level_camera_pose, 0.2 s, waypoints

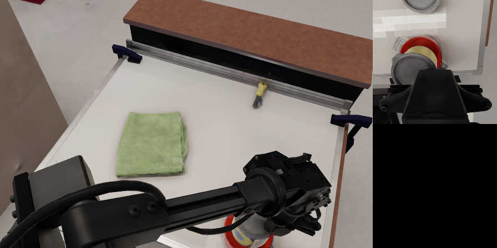R 137 485 152, -1 100 0, 91 1 -42, 8. Camera 607, 0 82 58, 100 0 0
R534621288499600500591501458008

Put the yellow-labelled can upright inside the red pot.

R534624288499600500591502460000
